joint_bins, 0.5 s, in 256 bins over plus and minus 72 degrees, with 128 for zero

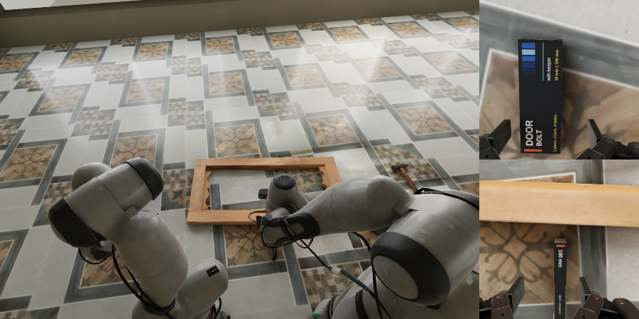R joints 43 -8 -9 -161 0 154 29, 306 -24 107, 0 3 -100, 7 -100 -3, 68. L joints 34 17 17 -146 -14 161 128, 263 599 22, -2 -2 -100, -91 -42 2, 89. Camera -127 70 1091, 63 4 -77, 4 -100 -2

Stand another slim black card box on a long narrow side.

129 129 127 128 128 128 128 196 127 128 129 128 127 128 129 255
